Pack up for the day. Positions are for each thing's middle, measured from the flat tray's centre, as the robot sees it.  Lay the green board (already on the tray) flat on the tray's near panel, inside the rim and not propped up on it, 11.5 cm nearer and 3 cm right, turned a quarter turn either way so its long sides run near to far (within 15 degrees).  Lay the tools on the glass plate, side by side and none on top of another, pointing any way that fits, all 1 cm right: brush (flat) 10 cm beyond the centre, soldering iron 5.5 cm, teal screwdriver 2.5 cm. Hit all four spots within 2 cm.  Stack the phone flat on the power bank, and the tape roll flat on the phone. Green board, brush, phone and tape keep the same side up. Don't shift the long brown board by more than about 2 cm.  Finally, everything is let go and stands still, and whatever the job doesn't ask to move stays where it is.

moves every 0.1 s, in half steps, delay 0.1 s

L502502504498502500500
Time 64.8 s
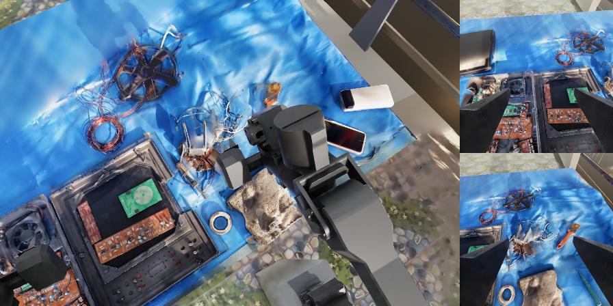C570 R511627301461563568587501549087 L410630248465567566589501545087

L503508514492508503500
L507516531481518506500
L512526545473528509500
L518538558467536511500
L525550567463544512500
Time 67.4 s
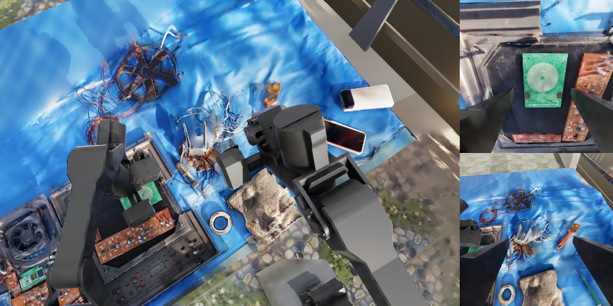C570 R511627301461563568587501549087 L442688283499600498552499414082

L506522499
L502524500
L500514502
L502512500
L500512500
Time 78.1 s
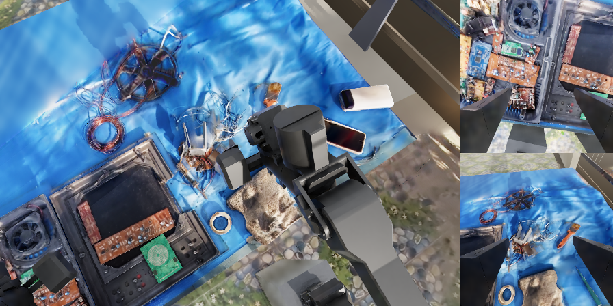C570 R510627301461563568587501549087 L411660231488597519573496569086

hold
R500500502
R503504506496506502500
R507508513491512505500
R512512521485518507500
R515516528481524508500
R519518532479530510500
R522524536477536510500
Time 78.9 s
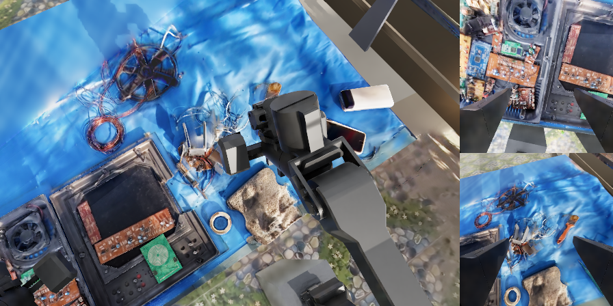C570 R513630307469569565594512533087 L411660231488597519573496569086

R526528541475542512500
R530532543475546512500
R536536546475550514500
R540542546473554513500
R544546545473558513500
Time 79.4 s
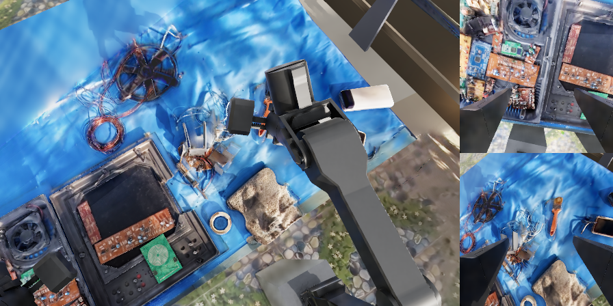C570 R521639318487581557596524489087 L411660231488597519573496569086

R546550543473562511500
R552550543475564510500
R554554542475566508500
R559556536477566508500
R559560532479568506500
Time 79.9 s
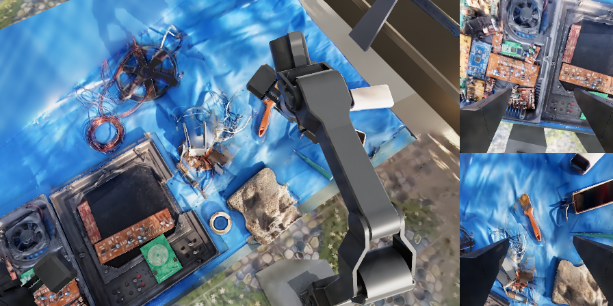C570 R534652328508592539572522434087 L411660231488597519573496569086

R561560528482568502500
R562558524484566500500
R562558520486564499500
R563558516488564497500
R559556512490560495500
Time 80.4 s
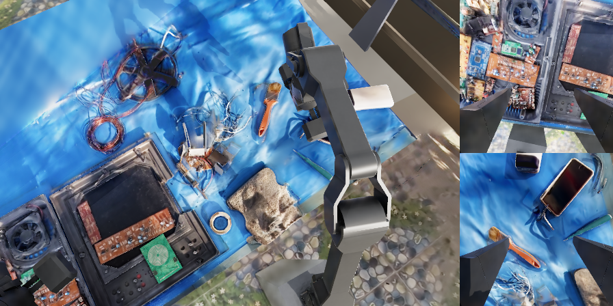C570 R550667334525595516524510403087 L411660231488597519573496569086

R556554506491556493500
R552550503491552491500
R550546501493546491500
R544540498495542491500
R539538496495536491500
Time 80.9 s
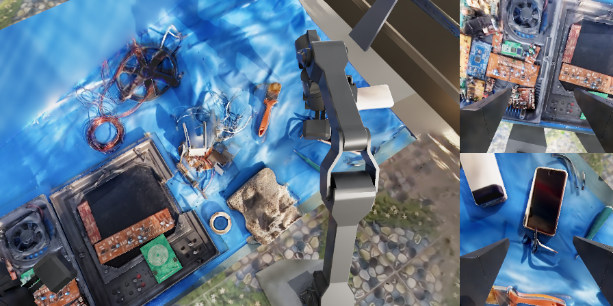C570 R563680335535594497481504402087 L411660231488597519573496569086

R533530495495530493500
R524524496497524494500
R518518498498518496500
R512510497498510498500
R506504499
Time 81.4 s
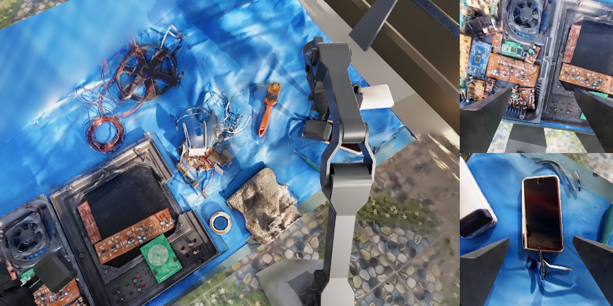C570 R569686334538591487462503407087 L411660231488597519573496569086

hold
hold
hold
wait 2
R502508496
R503516492
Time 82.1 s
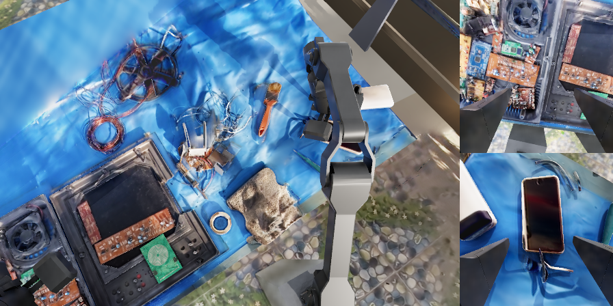C570 R569686333538591486462501407087 L411660231488597519573496569086

R505520492
R505520494
R502520496
R502520498
R500518502
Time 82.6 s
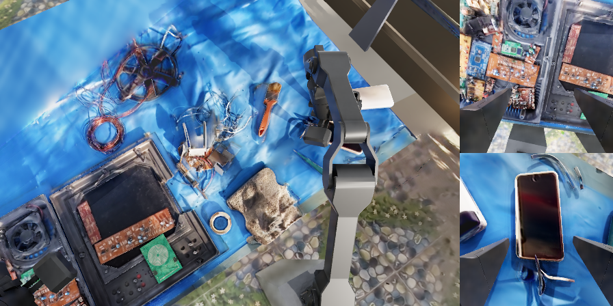C570 R570691332538591486462502407087 L411660231488597519573496569086

R500516500
R500512500
R500510500
R500504500498500498461
R500502500498500498461
